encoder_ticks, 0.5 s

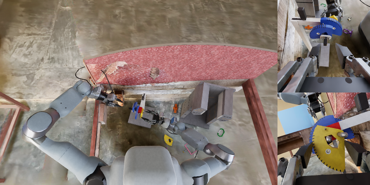R joints -42 41 -35 87 70 33 -46, 397 -9 375, 32 92 22, 93 -26 -27, 66. L joints 118 41 -58 -88 -74 -18 61, 442 143 466, -13 -76 -64, -98 17 -1, 30. Camera 53 30 1549, 40 -1 -91, -1 -100 0
1573,2512,1644,3035,2848,2426,1525,66,3396,2510,1388,1044,1205,1840,2745,30

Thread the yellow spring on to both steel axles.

1574,2512,1645,3035,2843,2425,1528,91,3396,2510,1388,1044,1205,1840,2745,31
